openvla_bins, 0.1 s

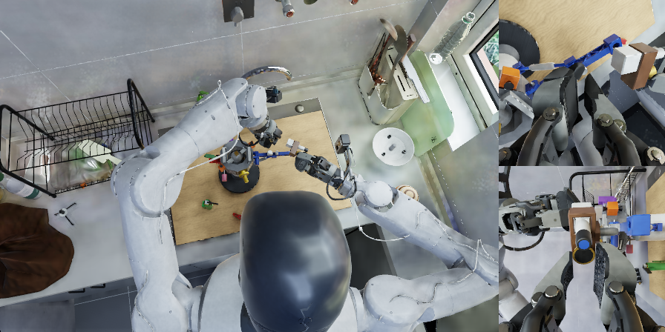R 150 -28 1057, -85 -50 18, -1 35 94, 19. L 74 -77 1059, 37 33 87, 88 18 -44, 0. Camera 1243, -1 -32 -95

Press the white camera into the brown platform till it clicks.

127 129 128 127 127 128 0 128 128 128 128 128 128 0
